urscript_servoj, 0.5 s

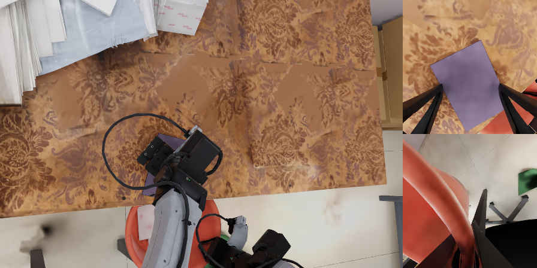R joints -54 96 10 -10 -16 -23, 99 -225 -89, 17 24 -95, -50 -82 -30, 17. L joints -38 111 68 -28 7 1, 315 -103 21, 19 -30 -94, -66 -75 10, 97. Camera 299 195 856, 9 -41 -91, -5 -91 41
servoj([-0.9459, 1.6787, 0.1806, -0.1705, -0.2825, -0.4077]) # right
rq_move(212) # right
servoj([-0.6634, 1.9340, 1.1928, -0.4873, 0.1171, 0.0159]) # left
rq_move(2) # left

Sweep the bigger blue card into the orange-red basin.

rq_move(255) # right
servoj([-0.7197, 2.0015, 1.2680, -0.5728, 0.2739, 0.3594]) # left
rq_move(1) # left
